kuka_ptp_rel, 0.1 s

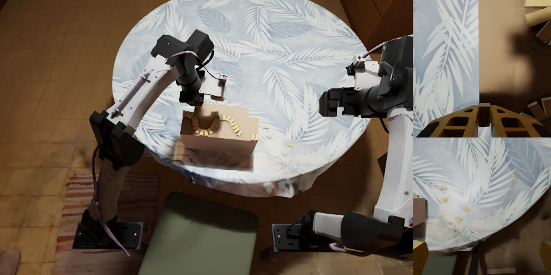R joints -13 76 98 -83 -5 -11, 273 -358 313, 50 -2 -87, -1 -100 2, 94. L joints -36 132 145 -89 3 61, 386 25 196, 17 -18 -97, -98 10 -19, 8. Camera -112 -23 841, 48 3 -87, 2 -100 -2

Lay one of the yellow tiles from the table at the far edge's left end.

L: PTP_REL {A1 0.03, A2 0.11, A3 0.17, A4 -0.09, A5 0.01, A6 0.03}
L: GRIP(3.1)
